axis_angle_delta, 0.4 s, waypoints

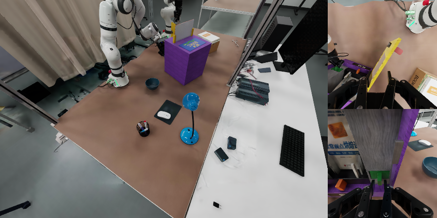R 290 -85 155, 71 -28 -64, -37 -93 0, 28. L 237 233 398, 0 0 -100, 2 100 0, 45. Camera 856 -1144 861, -29 51 -81, 87 49 -1

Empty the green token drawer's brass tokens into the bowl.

right position: 1.6 -0.7 -1.7; rotation: 0.25 0.11 -0.96 0.2; gripper: 2.9
left position: 0.0 0.0 0.0; rotation: 0.23 0.36 -0.90 0.1; gripper: 4.4
